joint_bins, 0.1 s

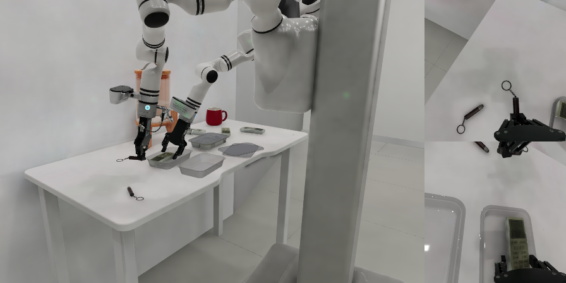R joints 80 128 -144 -32 57 40 -28, 399 117 31, 33 28 -90, 93 6 36, 49. L joints -45 -65 152 90 -67 -56 -77, 344 317 83, 16 7 -98, 40 -91 0, 11. Camera -394 1014 425, 53 -80 -28, -83 -56 0

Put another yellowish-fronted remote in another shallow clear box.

128 122 127 115 125 135 137 196 128 128 128 128 128 128 128 0
